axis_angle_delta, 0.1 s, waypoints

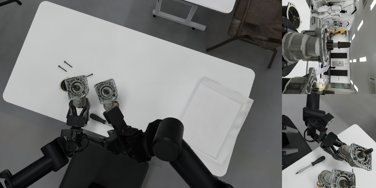R 313 -3 305, -17 56 -81, 76 -45 -47, 33. L 404 187 139, 97 25 0, 25 -97 0, 48. Camera 430 -98 1156, 9 4 -99, 36 -93 0

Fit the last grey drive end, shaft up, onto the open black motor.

right position: 0.0 0.2 -4.8; rotation: -0.31 -0.68 0.67 27.7; gripper: 3.2
left position: 0.0 -0.2 0.0; rotation: -0.45 0.08 -0.89 0.6; gripper: 0.3
